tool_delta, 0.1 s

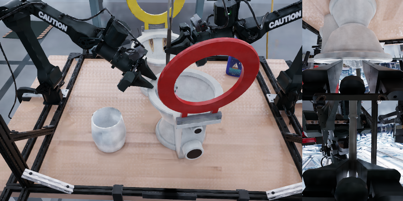R 51 410 675, -97 14 -20, 20 -6 -98, 13. L 0 526 667, 81 55 -21, 26 0 97, 39. Camera 741, 0 67 74, 100 0 0

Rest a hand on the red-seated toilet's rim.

R488513479501500496487 L486501485500502500501
